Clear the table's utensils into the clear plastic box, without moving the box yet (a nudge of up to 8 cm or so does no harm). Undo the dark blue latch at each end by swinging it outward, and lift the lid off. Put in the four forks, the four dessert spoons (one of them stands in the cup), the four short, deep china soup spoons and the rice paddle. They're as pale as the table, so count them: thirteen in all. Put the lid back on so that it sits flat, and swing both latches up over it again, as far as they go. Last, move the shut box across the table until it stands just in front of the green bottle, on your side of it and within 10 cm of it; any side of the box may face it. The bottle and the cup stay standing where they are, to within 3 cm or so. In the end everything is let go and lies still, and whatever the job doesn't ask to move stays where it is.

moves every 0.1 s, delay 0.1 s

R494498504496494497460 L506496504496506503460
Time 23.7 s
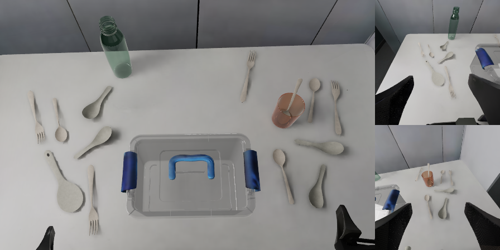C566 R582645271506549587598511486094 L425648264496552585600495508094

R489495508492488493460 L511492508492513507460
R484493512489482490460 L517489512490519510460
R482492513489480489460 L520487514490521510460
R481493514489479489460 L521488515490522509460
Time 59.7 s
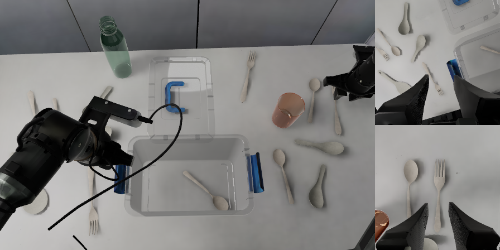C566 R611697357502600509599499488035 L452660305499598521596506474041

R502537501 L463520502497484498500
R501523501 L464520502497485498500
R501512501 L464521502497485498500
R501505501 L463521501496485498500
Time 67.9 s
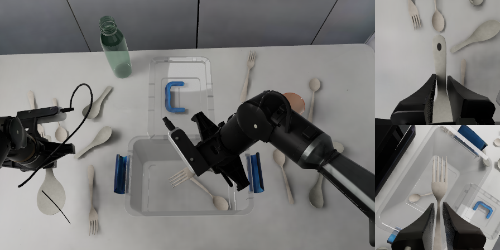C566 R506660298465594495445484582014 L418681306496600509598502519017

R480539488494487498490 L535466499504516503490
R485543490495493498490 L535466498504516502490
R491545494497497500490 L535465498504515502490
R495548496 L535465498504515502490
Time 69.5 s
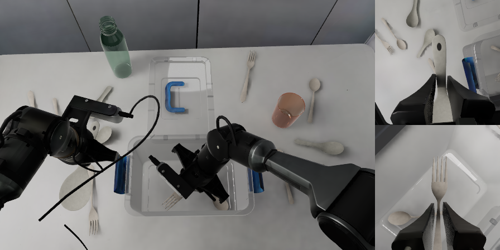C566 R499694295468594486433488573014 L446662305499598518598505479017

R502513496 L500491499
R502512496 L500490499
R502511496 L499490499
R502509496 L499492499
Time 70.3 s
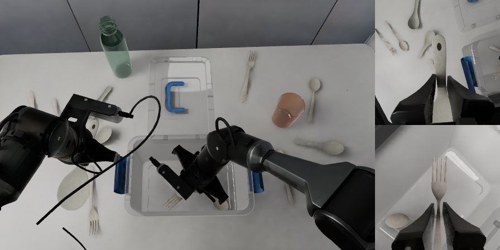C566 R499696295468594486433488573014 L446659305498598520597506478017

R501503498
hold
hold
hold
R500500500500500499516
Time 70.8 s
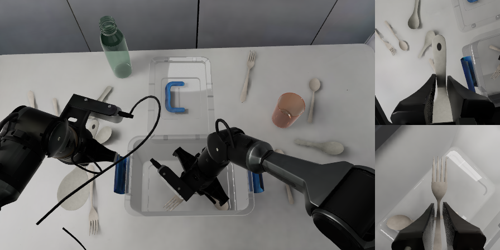C566 R499697294468594485433489573014 L446659305498598520597506478017

R500500500500500499516
R500500500500501499512
hold
hold
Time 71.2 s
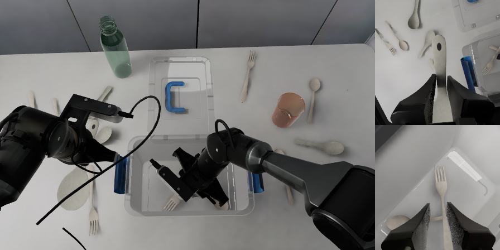C566 R499697294469594485433490574028 L446659305498598520597506478017

hold
R500485501
R499470501
R499456501
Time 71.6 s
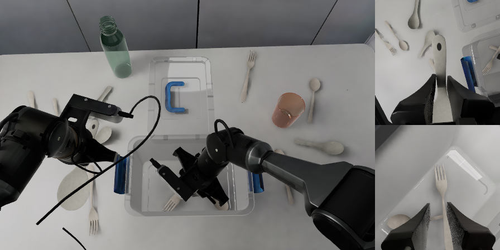C566 R499696294469594485434490574028 L446659305498598520597506478017

R500461499
R503462501500499501507
R505460504500499501507
R506454507
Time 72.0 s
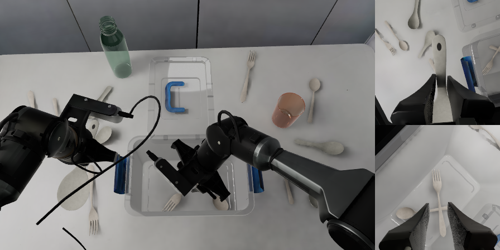C566 R499685295469594486433489573033 L446659305498598520597506478017

R506463507
R510466514499509500500
R513468520499517499500
R515470525499523499500
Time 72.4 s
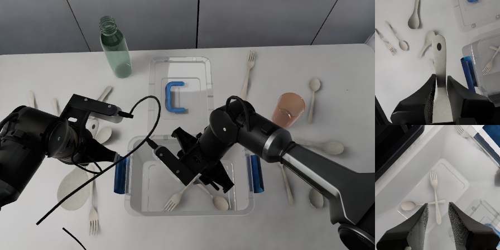C566 R500674298468594487436489576035 L446659305498598520597506478017

R515475527499525500500
R515481528499526500500
R516484529498526500500
R517485532499526500500 L515499499501503500490
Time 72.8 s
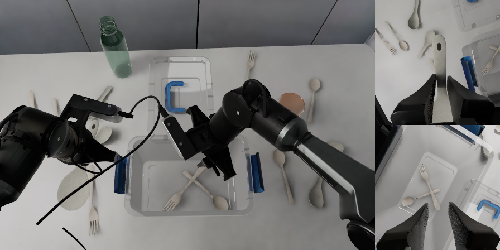C566 R504667307467594495458490590035 L446659305498598520597506478017

R518486533499526501500 L529498497502507500490
R518489534499526501500 L539497497502509500490
R518492534499526500500 L542497498502508500490
R518495534499526500500 L543498499503510500490
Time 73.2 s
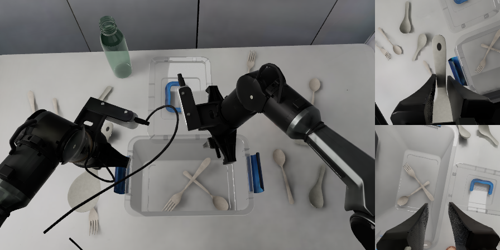C566 R509664318466594503486491599035 L455658304500598522595507470017

R518497535499526500500 L543499499503511500490
R518498536499526501500 L544499500503513500490
R518499536500526501500 L545499501503513499490
R518500536500527501500 L545499502503512499490
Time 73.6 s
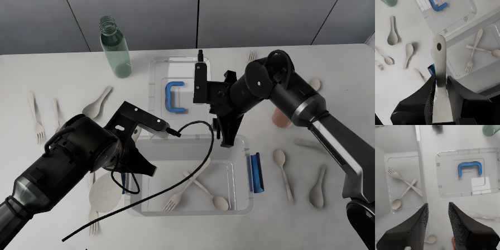C566 R515664328469595511514493599035 L468657302503597524590508457017

R518501536500527501500 L545499501503512499490
R518503536500527501500 L546499501504512499490
R519504535500526502500 L547500501504512499490
R519506535501526502500 L547504501504513498490
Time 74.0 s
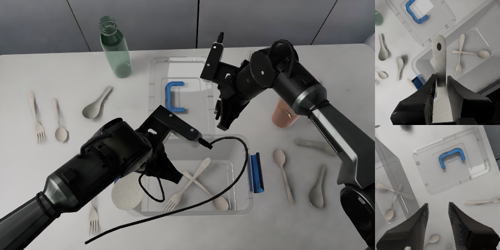C566 R520665338473595518541495591035 L482657301507596526583509445017

R519507535501526502500 L546507501504514498490
R519508535501527501500 L543516501503513498490
R520509535501526501500 L540523502503512499490
R520510534501526501500 L532532502503508499490
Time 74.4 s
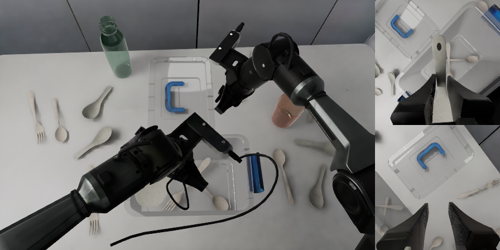C566 R526669348479595524565496576035 L496660301512596527575509434017

R521511534501526502500 L525538503502505499490
R521511534501527502500 L516543502
R521511534501527502500 L509546502
R521510534501527502500 L505547502
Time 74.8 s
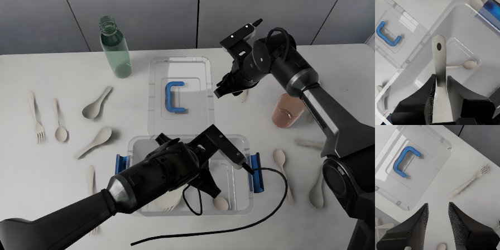C566 R532674357486595528584497554035 L503672301514595528571510430017

R521510534502526502500 L504547502
R521511534502526501500 L504547501
R522511533501526501500 L504547501
R522511532501526501500 L503542501
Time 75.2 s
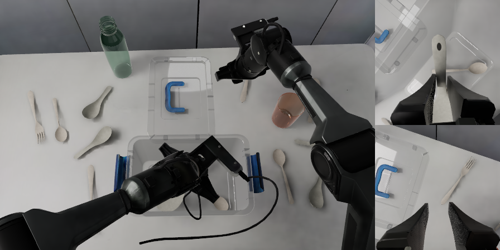C566 R537679368493595532596497528035 L503686301513595528571510430017

R523511529500526501500 L503537501
R518506519500518501500 L502524500
R517505517500517501500 L502513500
R516504517501515501500 L502506499
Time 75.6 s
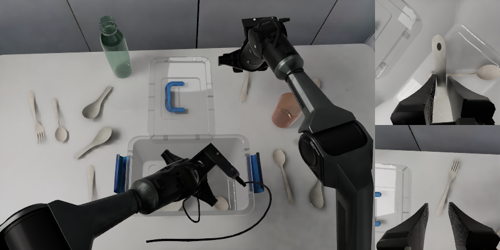C566 R542684376500595532600498504035 L503696301513595528571511431017

R516504518502516501500 L502505499
R514503513501512500500 L501505499
R513502510501510500500 L501505499
R511501509502508501500 L501505499
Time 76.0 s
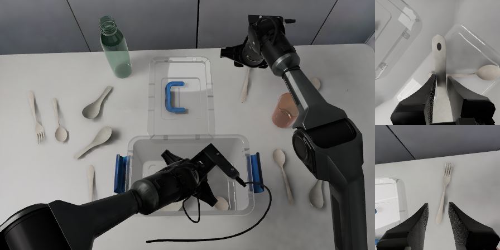C566 R545686380504594533599499489035 L504696301514595529571511430017

R511500509502508501500 L501505499
R511500510503508501500 L501504499
R511499511503507500500 L500503499
R511499511503507500500 L500502499
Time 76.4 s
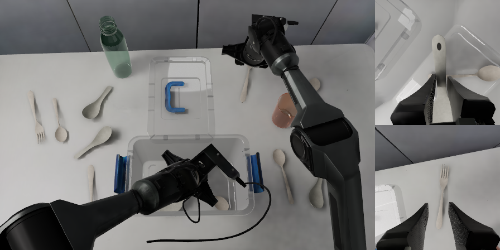C566 R546688382506594534598500482035 L504697302514595529571510430017

R510499510503506501500
R509498507502505500500
R508497504502503500500
R506495503
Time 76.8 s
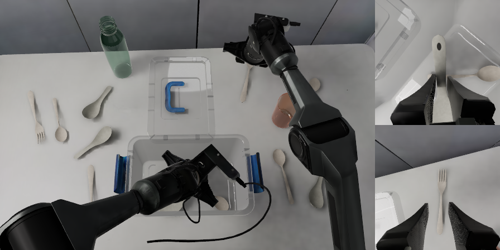C566 R547689384507593535597501476035 L504697301514595529571510430017

R506495503
R506494503
R506494503
R505494503
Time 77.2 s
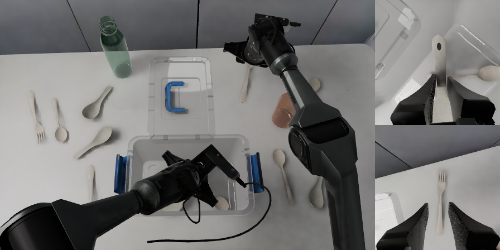C566 R548689384507593535597501476035 L504697301514595529571510430017

R503495502
R501496501
R500497501
hold
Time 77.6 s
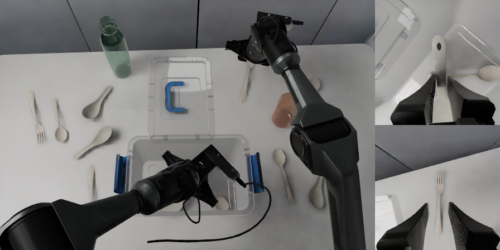C566 R549688385508593536597502475035 L504697301514595529571510430017

hold
hold
R501516500497500499500 L499500500500500500516
R501530500496501499500 L499499500500500500516
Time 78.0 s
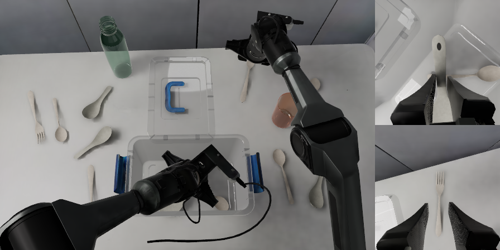C566 R549688385508593537597502475035 L504697301514595529571510430018

R502542500495501499500 L500499500500500500513
R502549500495501499500 L501498501
R501545500496501499500 L501483501
R501541500 L501468501
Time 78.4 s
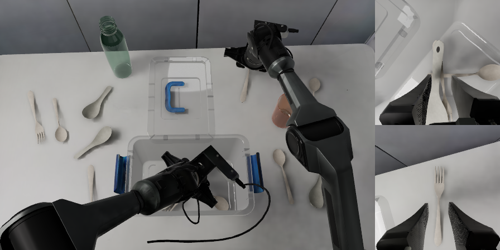C566 R549699385509594533597500475035 L503698301513595528571511430032

R501528500 L499455502
R500516500 L497449504
R500508499 L495448503
R500505499 L494460503
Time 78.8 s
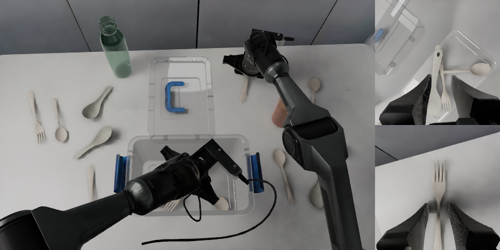C566 R550706385509594531597499474035 L504686301514595528571511430032

R500505499 L487463506500497500500
R500504499 L480464509499495500500
R500504499 L474460511499493500500
R500503499 L479466509499494500500
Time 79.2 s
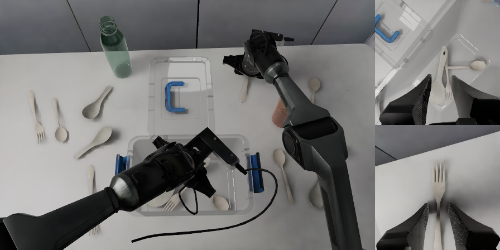C566 R550706385509594531597499474035 L500676303513595528573510432032

R500503499500500500465 L475471510499493500500
R500503499500500500465 L470474512498491500500
R500503499499500500479 L463477515498489500500
R499503498499500500486 L460479516498489500500
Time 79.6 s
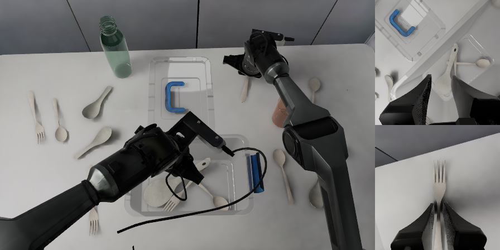C566 R550706386510594532597499474015 L491668307509596527579510439032

R498489491499497500486 L459482516498489500500
R497476485499495500486 L459484516498489499500
R495467477499493500490 L459486517499489499500
R491458477501491501490 L459487517499489499500
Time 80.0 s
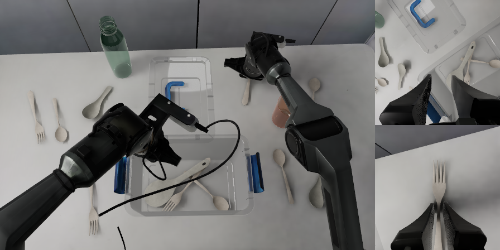C566 R551705382510595529597497476015 L478664312505596526586509450032

R488456476503489502490 L459490517498489499500
R486458473503487502490 L459492516498489500500
R485461470503486501490 L460494517498490499500
R485463468503486501490 L460496517498490499500
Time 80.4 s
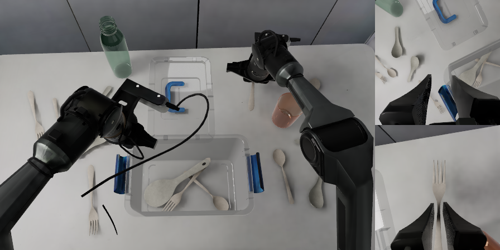C566 R550695372507596528599497486015 L464663318502597524592507462032

R485463468503486501490 L460500518498489499500
R485464469503486502490 L460503518498489500500
R485464469503486502490 L461506518498489500500
R486465469502487502490 L462507519498490499500
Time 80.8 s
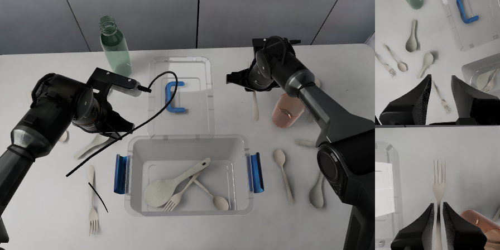C566 R547686361502596529600498500015 L451664324500597522596506474032

R486465469502487501490 L463509519498490499500
R486466468502487501490 L463510520499490498500
R487466465501486501490 L463510521499489498500
R488467463501486501490 L463510522500489498500
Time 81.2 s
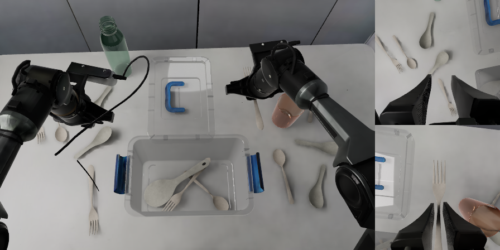C566 R543677351498596529599498513015 L438668329497598518599505486032

R488467463501486501490 L464510523500489499500
R488467463501487501490 L464510523500490499500
R489469466500488501490 L464510523500490499500
R490472469500489500490 L463510522500490498500
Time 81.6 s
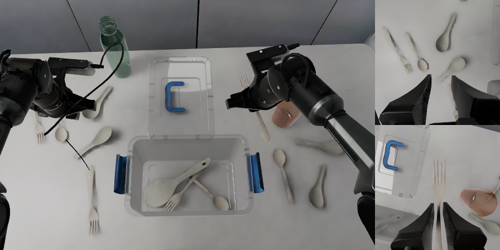C566 R541669340494596529597499526015 L426673335496599516600504499032

R493480479500492500490 L462511522500489498500
R495487488501495501490 L462511521500489498500
R496492495 L463510521500489498500
R496493497 L463510520500489498500
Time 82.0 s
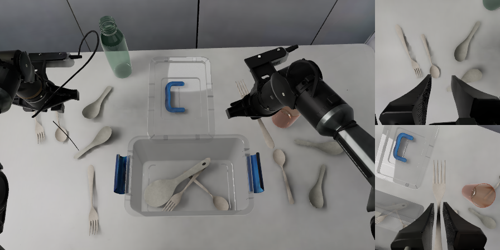C566 R539664334492596527594498533015 L414679342496599514599503511032

R496492498 L463510519499489498500
R496492499 L463510517498489498500
R497493499 L475505511499492498500
R498496500 L478505509499492498500
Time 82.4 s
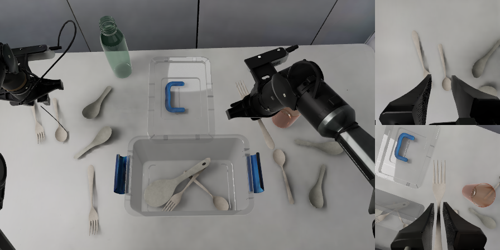C566 R539663333491596528594499534015 L402683349495599513597502522032

R499497500 L480504509500493498500
L479504510500493499500
L483502506500494499500
L486500505500495499500
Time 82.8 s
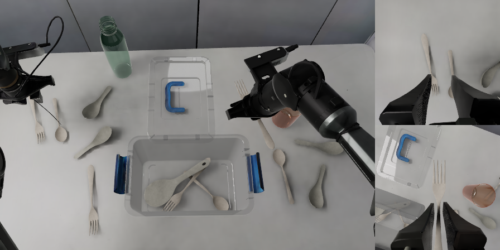C566 R539663333491595528594499534015 L396686352496599512596501529032

L487499505501496499500
L488499505501496499500
L489499504501496499500
L490499503501496499500
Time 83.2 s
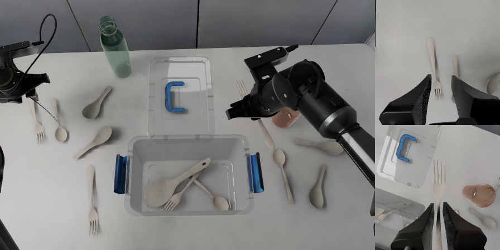C566 R539663333491595528594499534015 L392688354495599513595500532032

L491499503501496499500
L491499503501496499500
L492498504501497499500
L494497502
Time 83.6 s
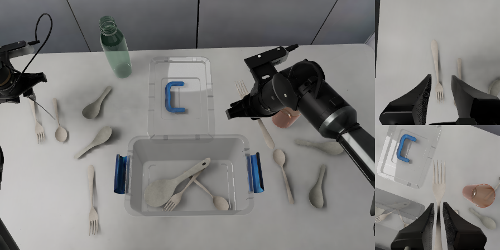C566 R539663333491595528594499534015 L390689355495599513594500535032

L496496501
L497495500
L498495500
L498495500
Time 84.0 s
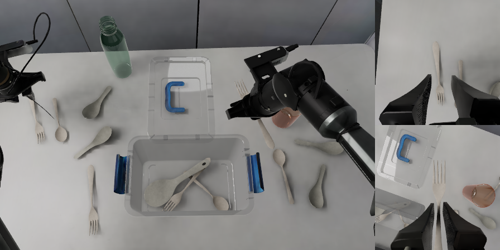C566 R539663333491595528594499534015 L389689355495599513593500536032

L498496499
L499496499
L499498499
L500498500
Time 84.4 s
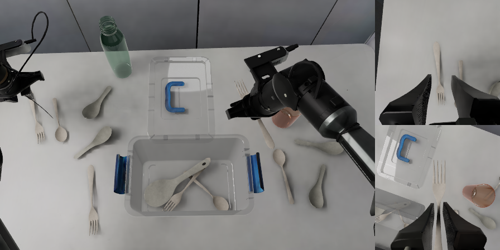C566 R539663333491595528594499534015 L389689355496599513593499537032

L500498501
L500498501
hold
hold
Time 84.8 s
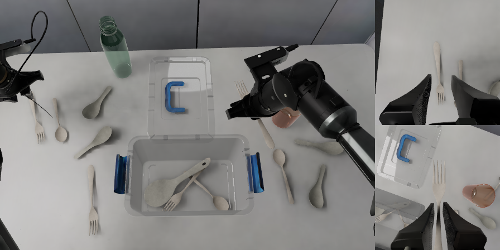C566 R539663333491595528594499534015 L389688355496599513593499537032

hold
R491499493500492499490 L500514500499500500500
R482499487501484498490 L499529500498500500500
R474498481501478498490 L499541500497500500500
R472499479501476498490 L499550499496500499500
R473501477500475498490 L499546499
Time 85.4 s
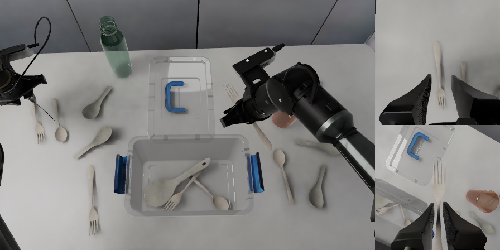C566 R532661330487595528587497549015 L388695355496599511593499537032

R474503477500475498490 L500541500
R475503477500475498490 L500526501
R475503477501475498490 L500515501
R475503477501475498490 L501507501
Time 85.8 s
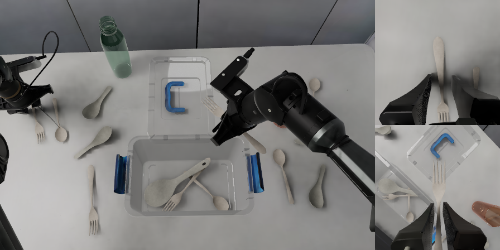C566 R523660324480595525569495572015 L388706355497600509593500537032

R475503477501475498490 L501505500
R477504478501475498490 L501505500501501500468
R478505479501475499490 L501505500501501500468
R479507480501475499490 L501504500500501500483
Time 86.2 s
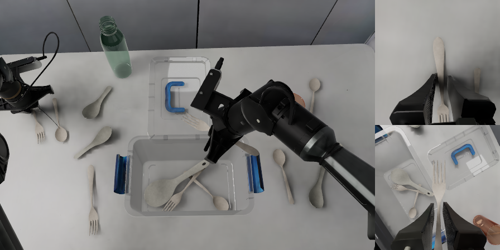C566 R514660317475595521546493588015 L388707355497599510593499537013

R480509481501475499490 L501503500500500500492
R482512482501476499490 L507490497500502501492
R483515482501476498490 L512477493501504501492
R483520482500475498490 L519467490501507501492
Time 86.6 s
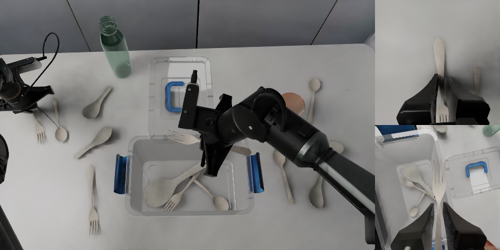C566 R507660311470594515520490597015 L389706354497599510593499537009

R482524482501475499490 L523460490502509501492
R484528482501475500490 L528462488503511502492
R486530483501476500490 L532467484502512501492
R489533485501476500490 L534470483502512501492
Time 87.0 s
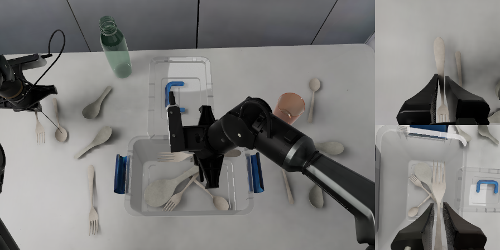C566 R502665305466594508492489599015 L396696350497599512596500528009

R492535486501476500490 L534470485503512501492
R494538486501475500490 L533470486504512501492
R496539487501475500490 L533470486504512501492
R496539487501475500490 L533470485504512501492
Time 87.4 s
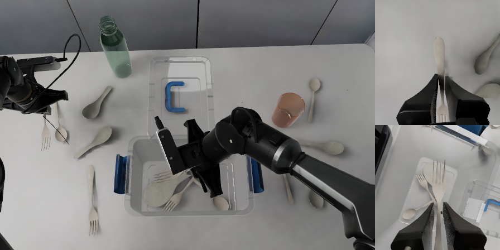C566 R499674301464593500465487593014 L407688344498599514599500515009

R497539486500476500490 L534470485504513501492
R497543487500478500490 L534470485504513501492
R498546487500480500490 L534471484504512501492
R500545491499487499490 L533471484504512500492
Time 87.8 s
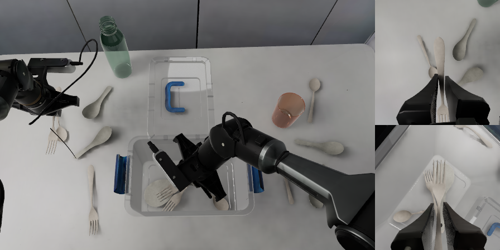C566 R497685297464593491441485579014 L417679340499598519600500502009

R501541494499494499490 L533471483503512500492
R502528496 L533471481502512500492
R502517497 L534472480502512500492
R502510497 L535472479502512500492
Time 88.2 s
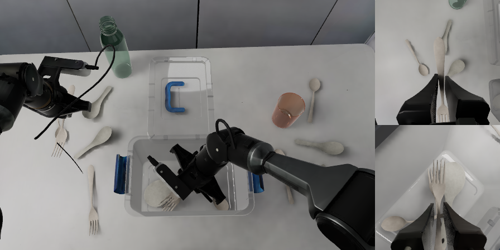C566 R497695295465593489435484574014 L428670335502597523599501489009

R502508496 L526478483501509500492
R503508496 L526478483501509500492
R503508496 L525478483501509500492
R503507497 L525478483501510500492
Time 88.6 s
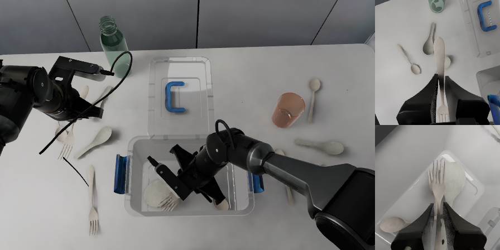C566 R497695295465593489435484574014 L437663331505597526598501478009

R502505498 L522480484501509500492
R501502499 L518483487500507500492
R500501499 L511488491500504500492
L509488493500504500492
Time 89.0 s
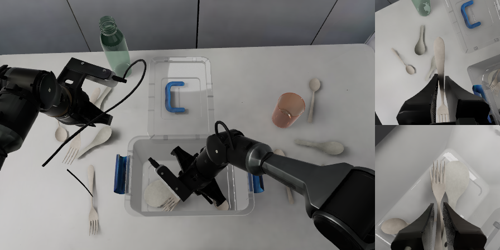C566 R497697295466593488435486575014 L444659327507596526595501469009

L509487494501503500492
L510486494501503500492
L509486495502503500492
L508487495502503500492
